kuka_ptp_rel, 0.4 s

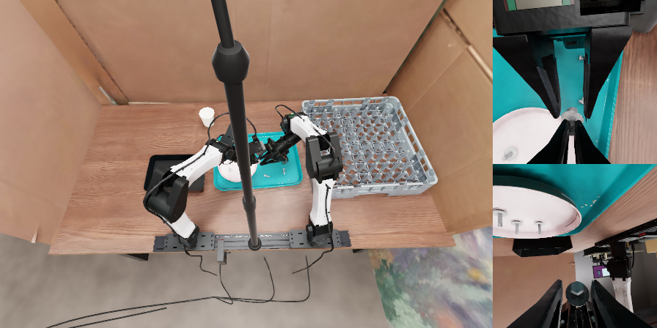R joints 11 120 89 -80 -55 72, 307 -49 126, -33 76 -56, -94 -34 9, 23. L joints -33 92 64 -29 26 33, 299 -24 143, 18 -63 -75, -95 -30 2, 3. Camera -187 10 989, 49 0 -87, -2 -100 -2

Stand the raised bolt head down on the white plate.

R: PTP_REL {A1 -3.20, A2 0.04, A3 3.46, A4 -4.98, A5 4.26, A6 -12.56}
R: GRIP(34.0)
L: PTP_REL {A1 0.78, A2 5.21, A3 11.01, A4 -16.19, A5 -6.74, A6 -4.30}
L: GRIP(0.0)
